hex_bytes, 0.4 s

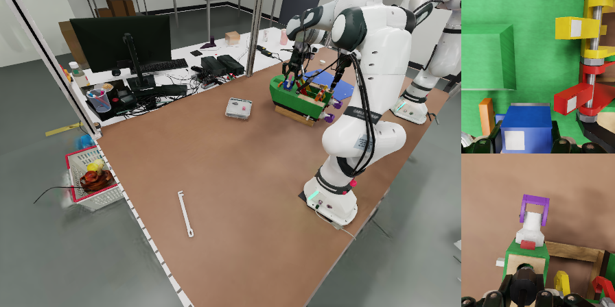R 653 555 1103, 1 100 -2, -43 -1 -90, 28. L 386 560 1101, -7 99 -10, 82 0 -58, 48. Camera 752, 5 74 67, 100 -7 0

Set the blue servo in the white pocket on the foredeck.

7F27E980A82C7D281BFF18038017FB800800800E72
